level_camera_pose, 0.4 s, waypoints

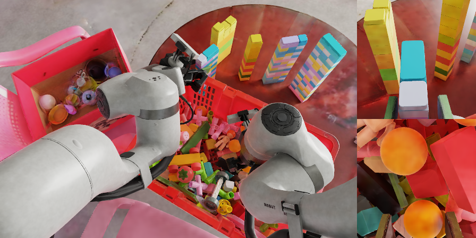R 161 809 180, 0 100 -2, 96 1 28, 55. L 34 702 451, 64 50 58, 67 0 -74, 42. Camera 878, -4 93 37, 100 4 0
R540702295500600498596501528055 L508676363564550558567500426042

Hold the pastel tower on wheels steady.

R541703296500600501596500528054 L508676364565550558567500425042
